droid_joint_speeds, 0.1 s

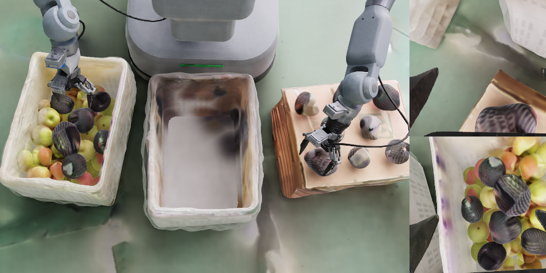R joints -152 29 106 139 123 -41 44, 290 -394 416, 43 -3 -90, -20 -98 -7, 101. L joints 90 -19 -45 -111 -26 29 36, 453 350 360, 56 -33 -76, -74 -61 -28, 101. Camera 933 -4 1924, -34 1 -94, -2 100 2

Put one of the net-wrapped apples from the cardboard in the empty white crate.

[-0.43, -0.02, 0.55, -0.03, 0.52, -0.01, 0.24, 0.00, -1.45, 0.10, 1.33, 0.37, 0.51, -0.22, 0.48, 0.00]
